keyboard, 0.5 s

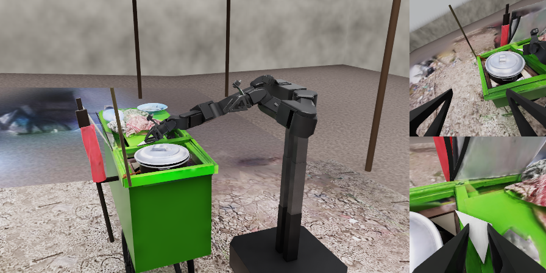R -313 680 1820, -83 56 -5, -6 0 100, 33. L 110 453 1600, -87 37 -32, -20 31 93, 99. Camera 702, 0 34 94, 100 0 0

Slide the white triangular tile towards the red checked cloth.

R> f5 x1
